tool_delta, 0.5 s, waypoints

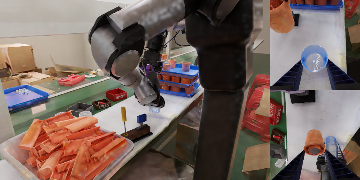R 65 283 933, -18 98 -4, 92 16 -36, 54. L 97 395 857, 28 59 76, 93 1 -36, 54. Camera 439, 0 34 94, 100 1 0

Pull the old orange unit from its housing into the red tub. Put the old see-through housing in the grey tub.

R568340542529528476458 L524340440535499483459
